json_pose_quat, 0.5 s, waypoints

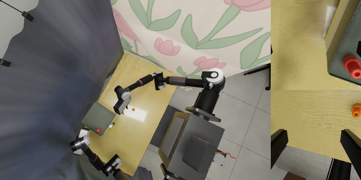R 414 8 196, -29 40 -87, -13 -92 -37, 51. L 567 296 294, 6 10 -99, 20 -98 -9, 81. Camera 353 -54 1359, 5 -11 -99, -90 -43 0
{"right": {"position": [0.414, 0.008, 0.196], "rotation": [0.199, -0.967, 0.033, 0.157], "gripper": 0.051}, "left": {"position": [0.567, 0.296, 0.294], "rotation": [0.046, -0.993, -0.100, -0.032], "gripper": 0.081}}

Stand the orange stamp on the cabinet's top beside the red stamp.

{"right": {"position": [0.389, -0.045, 0.069], "rotation": [0.089, -0.902, 0.242, 0.345], "gripper": 0.050}, "left": {"rotation": [0.047, -0.993, -0.100, -0.031], "gripper": 0.082}}
